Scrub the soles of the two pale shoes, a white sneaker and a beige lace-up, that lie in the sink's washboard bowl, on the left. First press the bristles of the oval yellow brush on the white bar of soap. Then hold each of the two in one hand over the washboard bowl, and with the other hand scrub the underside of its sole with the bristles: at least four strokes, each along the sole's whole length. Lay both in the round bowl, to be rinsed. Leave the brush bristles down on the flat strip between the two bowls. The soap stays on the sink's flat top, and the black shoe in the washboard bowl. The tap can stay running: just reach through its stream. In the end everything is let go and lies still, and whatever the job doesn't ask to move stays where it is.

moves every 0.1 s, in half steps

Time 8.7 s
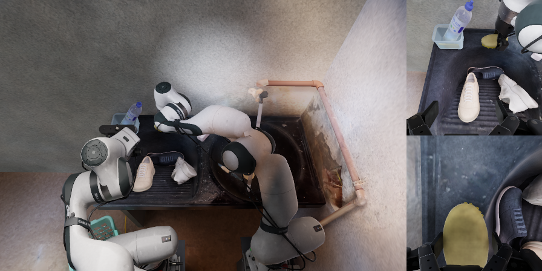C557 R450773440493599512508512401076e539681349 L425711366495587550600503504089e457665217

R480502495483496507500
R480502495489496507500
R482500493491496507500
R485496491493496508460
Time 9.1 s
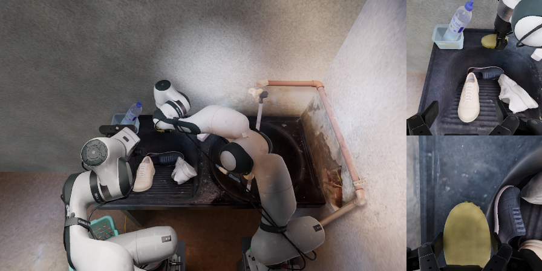C557 R449774440492599509508509401074e538684350 L425711366495587550600503504089e457665217

R487494489493494508460
R491494491493496508460
R494498494496498506460
R500498498498498504460
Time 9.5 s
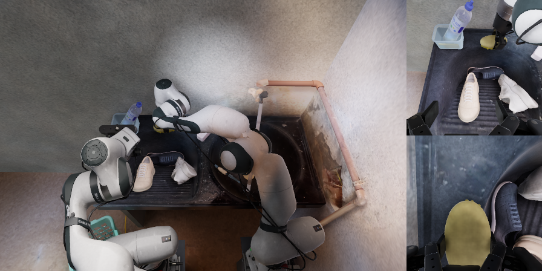C557 R447773439489599506509507401065e538685350 L425711366495587550600503504089e457665217

R502500500500500502460
hold
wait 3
R500480494
R501460490
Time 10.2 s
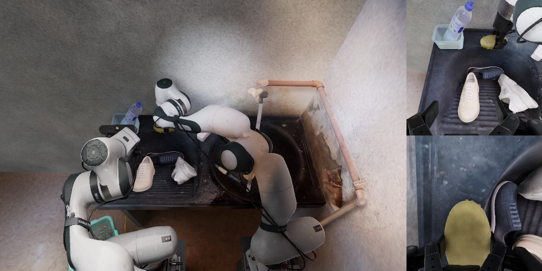C557 R447773439489599505510506401065e538685351 L425711366495587550600503504089e457665217

R503418478
R508380470
R547366461498496496490
R585368454498492494490
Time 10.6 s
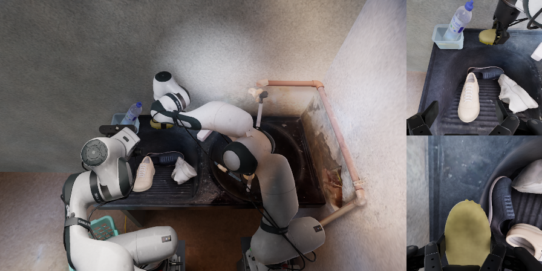C557 R445761437486599505510507401065e539680348 L425711366495587550600503504089e457665217

R615408460497488492490
R633450465497488490490
R635480467497488490490
R604498469497490492490
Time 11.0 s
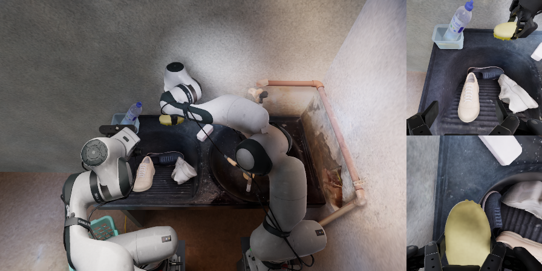C557 R459749434487599502516504401065e549667344 L425711366495587550600503504089e457665217

R596502470498490494490
R588500474500490496490
R584498478500492496490
R579496481502494496490
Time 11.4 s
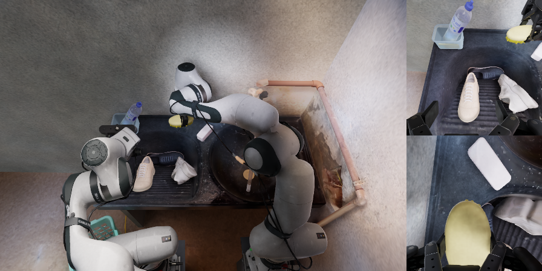C557 R473750432488599498521501402065e555662341 L425711366495587550600503504089e457665217

R563494484502496496490
R553494486504496496490
R543494487504496498490
R539494489
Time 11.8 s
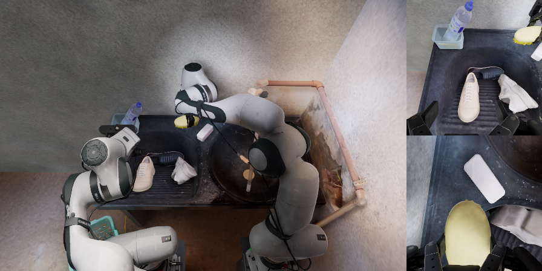C557 R479750431489599497523500403065e558659339 L425711366495587550600503504089e457665217

R537494490502498498490
R535492490
R533492492504498498490
R533492492
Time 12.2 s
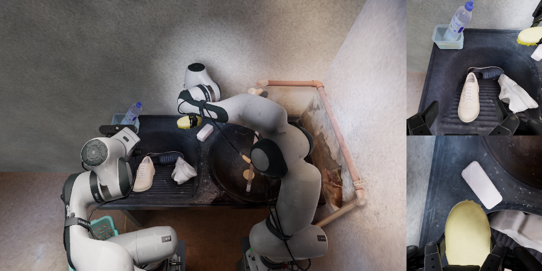C557 R482750430489599497525499403065e560658337 L425711366495587550600503504089e457665217

R531492492504498498490
R524492494
R520492495
R514492495
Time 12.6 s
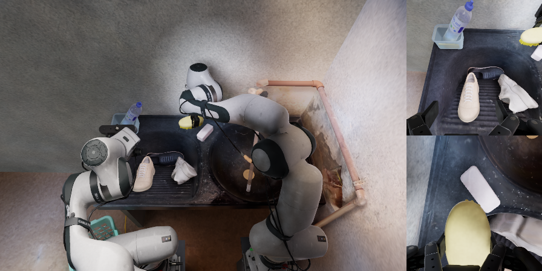C557 R484750430489599496526499403065e560657336 L425711366495587550600503504089e457665217

R512492495
R512492497
R512492497
R512492497
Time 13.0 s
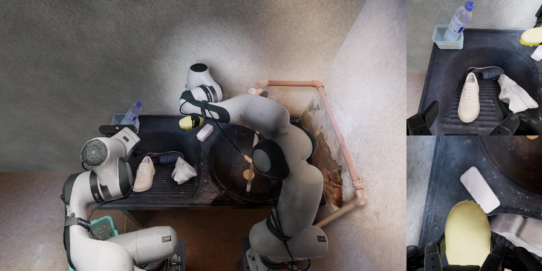C557 R485750430489599497526500403065e561656336 L425711366495587550600503504089e457665217

R510494497
R506498498
hold
hold
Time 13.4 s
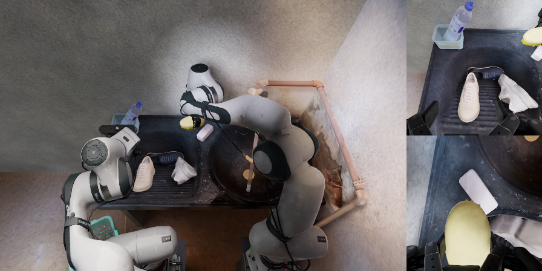C557 R486749429490599498526501403065e561655334 L425711366495587550600503504089e457665217

hold
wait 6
R496500502
R508502501 L500504502498494498460
R520504499500498498490 L500506504498486496460
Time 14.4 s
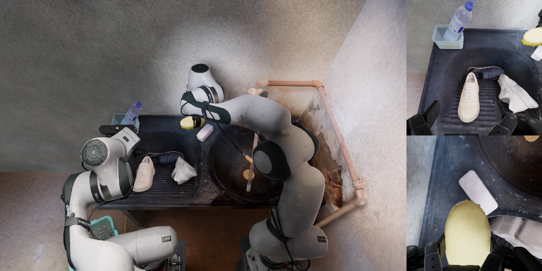C557 R487749429490599498526501403065e561654334 L425712366495587549600502505081e457665217

R542508499500498496490 L499514510495472490460
R558510496500498494490 L499518514493462487464
R577520491501498492490 L501520520493454483474
R589526486501496490490 L500520524493448483484
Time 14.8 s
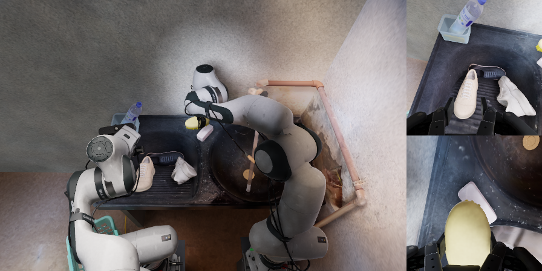C557 R494752430492600498527500404065e562654334 L425715367492589545598497522043e460662220

R567518485501498492490 L498510524495462488493
R547526483502498494490 L498510526495460486500
R529534484 L500510528495456484500
R519538485 L502514528495450482500
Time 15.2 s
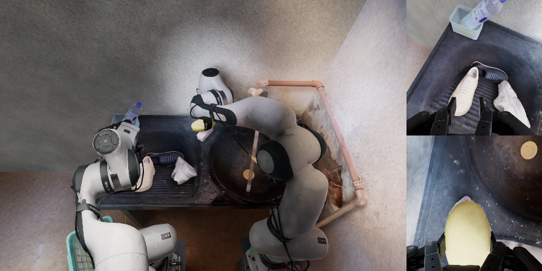C557 R501757430494600498528500404065e564653332 L425718369490591540591492542039e464658226

R515538487 L502516530493448482500
R513530491 L502516530493446482500
R508524495 L502516532491446481500
R506520496 L502516530491448481500
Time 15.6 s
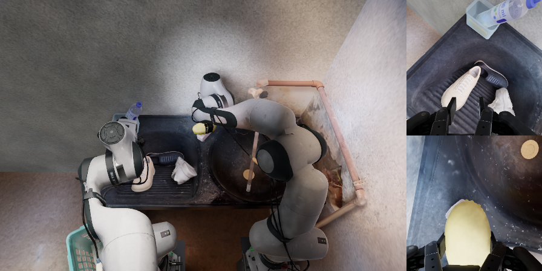C557 R502761428493600498527500404065e564653333 L425722372487593534576487564039e467653234

R504518498 L502514526493454482500
R502518498 L504512522493460483500
R502518498 L505510518493464485500
R502518500 L507508517495464488500
